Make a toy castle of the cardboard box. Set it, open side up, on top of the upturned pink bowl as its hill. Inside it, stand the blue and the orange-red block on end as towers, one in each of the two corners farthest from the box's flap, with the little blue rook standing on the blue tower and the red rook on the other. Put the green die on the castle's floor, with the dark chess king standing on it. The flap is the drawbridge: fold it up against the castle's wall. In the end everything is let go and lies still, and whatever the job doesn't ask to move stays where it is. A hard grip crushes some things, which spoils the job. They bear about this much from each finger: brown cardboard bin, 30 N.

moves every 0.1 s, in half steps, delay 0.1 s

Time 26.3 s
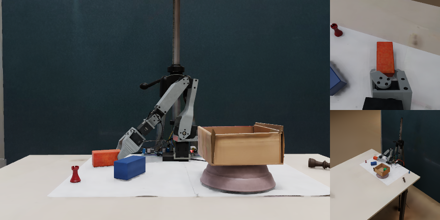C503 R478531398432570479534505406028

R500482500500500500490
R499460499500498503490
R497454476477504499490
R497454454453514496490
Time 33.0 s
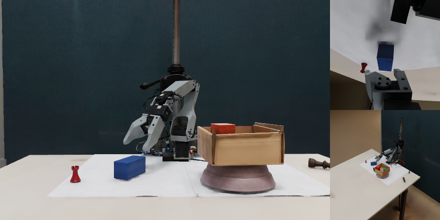C503 R491526381466576445410491544037

R503534503
R501520501
R501510501
R500504500500500500462
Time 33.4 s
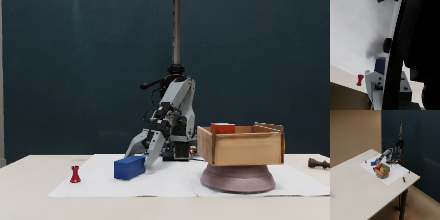C503 R491531381467578446410491543037

R501504501500500500462
R501504501501500499470
R501502501501500499471
R501502501501500499471
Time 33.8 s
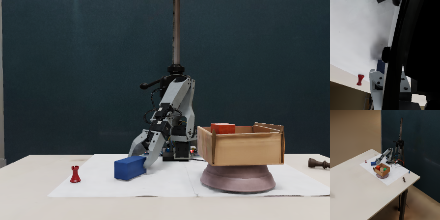C503 R491531381466577446410491543029

R501502501501500499471
hold
R501482499500498500490
R500460497497498503490
R503454489499476517490
R505456482501454531490
R509442474501432547490
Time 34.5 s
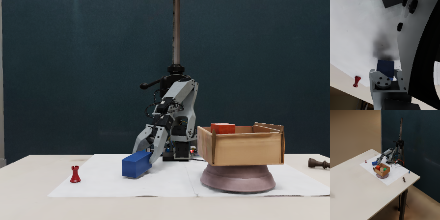C503 R494528383472583451405483526029

R514432471504414558490
R517426471499410562490
R520426474499412562490
R521426476499414562490
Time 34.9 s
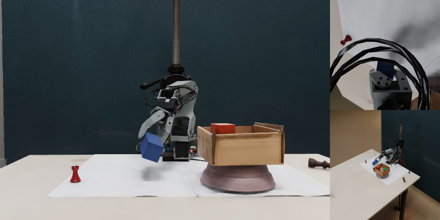C503 R498517378478580444425450458029

R523428477499414562490
R524428479495416563490
R527428482495416563490
R529432485492418563490
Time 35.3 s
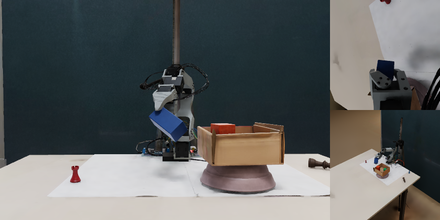C503 R503506375485576437495436424029

R529432485488418564490
R536446487486416563490
R543458488484414560490
R549474494482412558490
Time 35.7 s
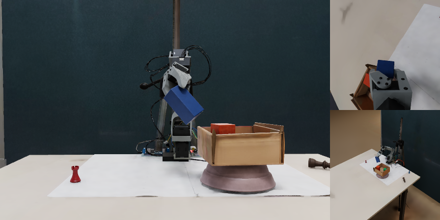C503 R511498372497571430569450447029

R553482496478412557490
R555484499474412555490
R554486503474414552490
R542488505475434541490
